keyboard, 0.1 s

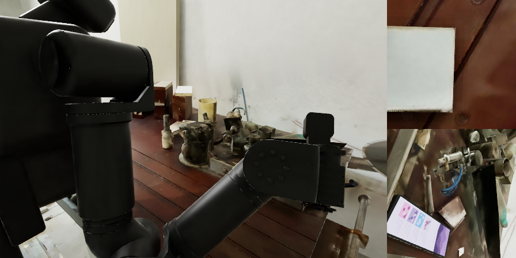R 272 357 489, 26 58 77, 95 -1 -31, 95. L -492 478 989, 4 98 21, 98 0 -18, 94. Camera 478, 0 39 92, 100 0 0

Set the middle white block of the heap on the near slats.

L> a1 r7 s2
